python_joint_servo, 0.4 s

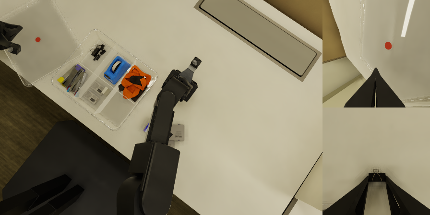R joints -54 14 65 -41 -64 -22 45, 639 -183 15, 44 1 -90, 2 -100 0, 39. L joints 7 -53 -21 92 -26 -35 -17, 431 412 53, 70 1 -71, -71 0 -70, 0. Camera 432 -232 832, 10 7 -99, 60 -80 0
right.servo_j([-0.941, 0.251, 1.138, -0.715, -1.115, -0.386, 0.789])
right.gripper.move(0.039)
left.servo_j([0.116, -0.925, -0.369, 1.603, -0.448, -0.604, -0.299])
left.gripper.move(0.000)

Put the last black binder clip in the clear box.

right.servo_j([-0.968, 0.293, 1.141, -0.854, -1.106, -0.471, 0.877])
right.gripper.move(0.029)
